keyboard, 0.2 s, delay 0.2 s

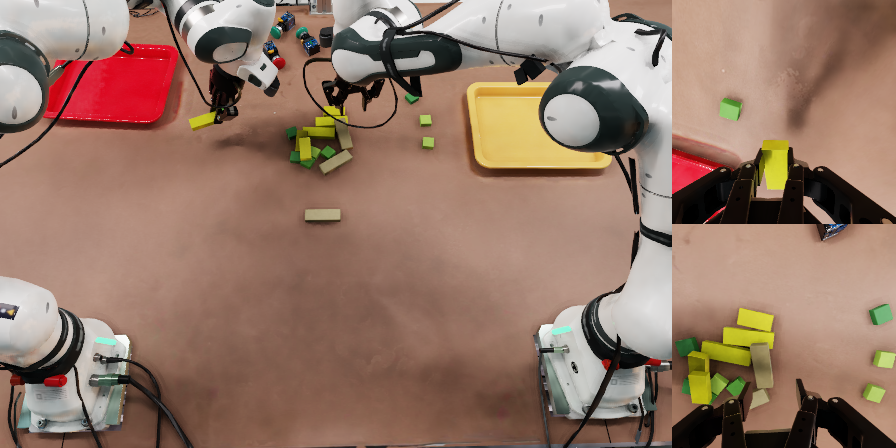R 30 910 712, 1 100 -4, 98 0 21, 53. L -301 930 710, -42 90 -10, 37 6 -93, 27. Camera 1016, -1 91 41, 100 1 0

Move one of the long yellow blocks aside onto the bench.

R> a7 r1 w2 L> a2 f9 w1 x27
